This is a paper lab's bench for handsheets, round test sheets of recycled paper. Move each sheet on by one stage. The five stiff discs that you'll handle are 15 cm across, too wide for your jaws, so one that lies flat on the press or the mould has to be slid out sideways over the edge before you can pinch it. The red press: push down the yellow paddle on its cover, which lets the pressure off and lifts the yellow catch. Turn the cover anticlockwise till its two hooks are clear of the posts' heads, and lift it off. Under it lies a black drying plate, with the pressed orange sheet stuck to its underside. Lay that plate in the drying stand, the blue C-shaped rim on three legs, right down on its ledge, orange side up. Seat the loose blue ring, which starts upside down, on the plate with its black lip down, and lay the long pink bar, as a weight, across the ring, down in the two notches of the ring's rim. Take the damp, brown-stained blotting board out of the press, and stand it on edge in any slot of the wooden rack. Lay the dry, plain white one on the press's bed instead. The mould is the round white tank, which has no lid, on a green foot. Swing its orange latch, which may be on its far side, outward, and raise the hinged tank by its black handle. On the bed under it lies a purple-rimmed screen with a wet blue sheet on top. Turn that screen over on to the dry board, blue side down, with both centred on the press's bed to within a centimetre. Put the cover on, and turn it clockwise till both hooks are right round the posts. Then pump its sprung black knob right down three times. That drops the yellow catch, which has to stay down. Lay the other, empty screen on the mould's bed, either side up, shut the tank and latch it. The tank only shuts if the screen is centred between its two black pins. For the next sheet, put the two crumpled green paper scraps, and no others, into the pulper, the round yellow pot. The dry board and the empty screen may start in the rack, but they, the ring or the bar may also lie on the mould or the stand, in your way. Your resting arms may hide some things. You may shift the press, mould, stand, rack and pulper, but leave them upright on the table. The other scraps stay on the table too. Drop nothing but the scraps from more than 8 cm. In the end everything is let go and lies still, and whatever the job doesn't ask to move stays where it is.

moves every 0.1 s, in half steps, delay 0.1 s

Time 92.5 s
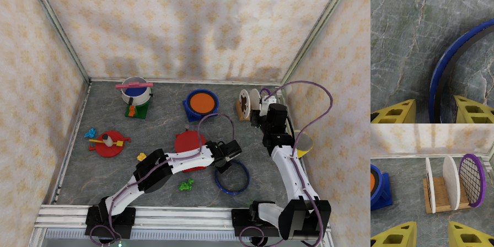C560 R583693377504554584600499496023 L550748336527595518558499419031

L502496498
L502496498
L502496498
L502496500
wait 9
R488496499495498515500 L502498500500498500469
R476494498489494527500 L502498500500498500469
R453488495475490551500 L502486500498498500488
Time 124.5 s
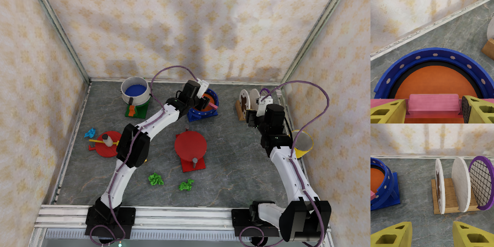C560 R579693377499553585600500501032 L528716412547560564581499441050

L502532504
L505532506
L505532510
L507534511
L509532513
L507536511
L505546510
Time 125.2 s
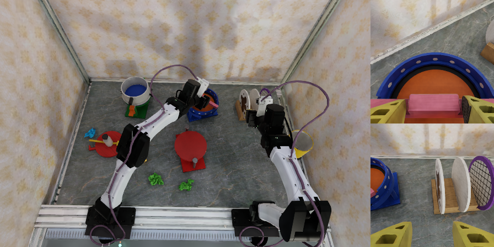C560 R579693377499553585600500501032 L528713413548558565581499441050

L505550508500500500490
L505542508508500495490
L505544508508500495490
L502542504
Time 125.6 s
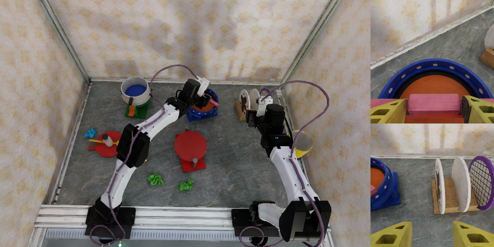C560 R579693377499553585600500501032 L529714414549556567581499441050

L502522504
L503516506
L500520502
L500522500
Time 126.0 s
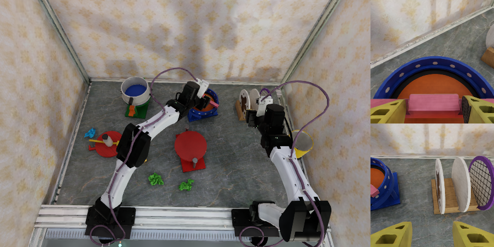C560 R579693377499553585600500501032 L529715414550554568581499441050

L500516500
L500510502
L500508502
L500510500
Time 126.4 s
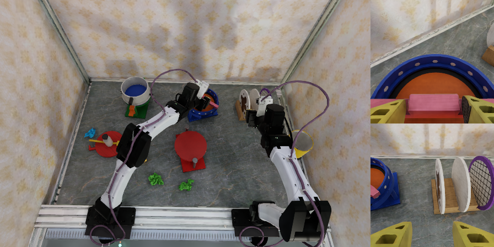C560 R579693377499553585600500501032 L529716414550554568581499441050

L500512500
L498512500
L500510500
L500510500
L500510500
L500510500
L500510500
L500510500
L500510500
L500510500
L500510500
L500508500
L500508500
L500508500
L500508500
L500506500
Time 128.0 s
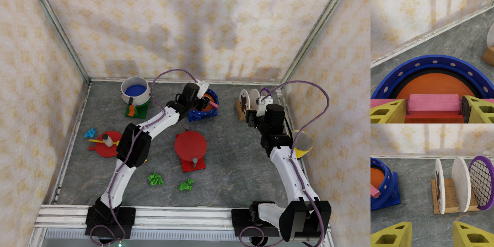C560 R579693377499553585600500501032 L529717414550554568581499441050

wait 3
R513514505
R527528509502498500500 L500504500
R550556517506494501500 L500504500
R563574524510490501500 L500506500
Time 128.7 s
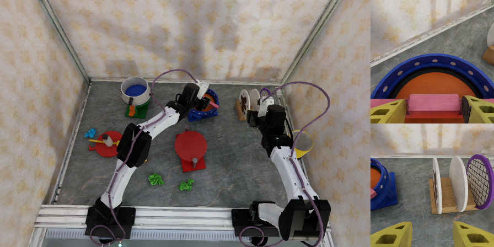C560 R582696377500553585600500500032 L529717414550554568581499441050

R567576529516484500494 L500504500
R562566536522480498494 L500504500
R551546547528478497500 L500506500498500500520
R540536556530478495500 L500506500498500500520
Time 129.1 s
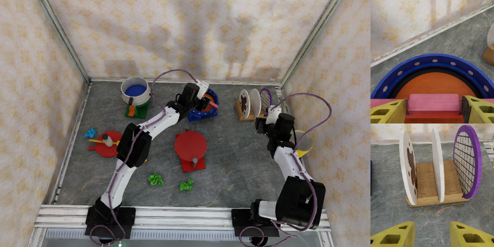C560 R596714379499553584600503500027 L529717414550554568581499441051

R514512557528480495500 L493494489498500500516
R493496553521484494500 L481498474494500505500
R486478538517488494500 L459488454492498505500
R489472525516490494500 L439468436492498505500
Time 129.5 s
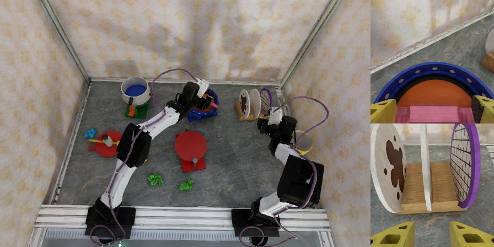C560 R600721385495548588600502505027 L529715415551551569581499441069

R490472521512492497500 L408446431494490503500
R488476517510492497500 L385430438500484500500
R490480515508492497500 L363440444500478500500
R490482515506492497500 L354462447498474500500
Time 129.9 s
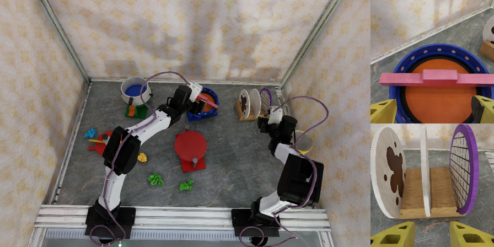C560 R600720386495545589600501506027 L518709405549553570582499443068

R489484513506494499500 L352480447494472503500
R493488511504496500500 L355488443492472503500
R496494504 L355488441492472501500
L355486439494472501500
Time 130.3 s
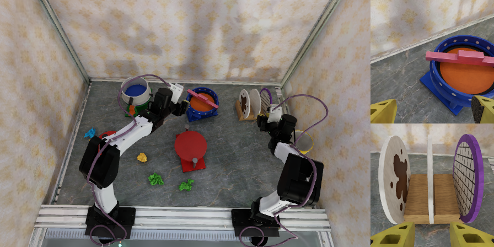C560 R599718388492543590600500509027 L497703399541552575588500453068

L355488437494472501500
L356492434492472501500
L358498432490472501500
L358506430486472503500
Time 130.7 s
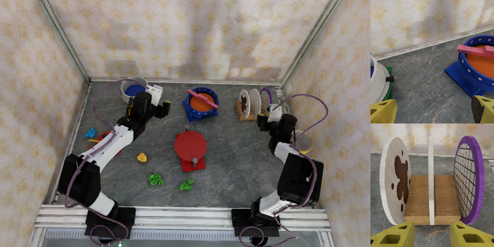C560 R599718388492543590600500509027 L476695392532548582593499464069

L359516424482474504500
L361526422480476504500
L384536426478480504500
L408542429476486504500
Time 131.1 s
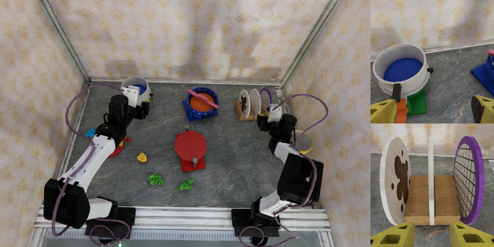C560 R599718388492543590600500509027 L453688386518544588598499481069

L454552442476498502500
L481560452474504503500
L500562460476506502500
L504560461476506502500
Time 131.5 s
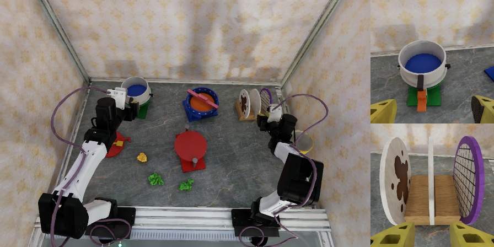C560 R599718388492543590600500509027 L444686383513545588599499486069

L502556464478504502500
L500556466478504502500
L501548470482504502500
L502530478488504501500
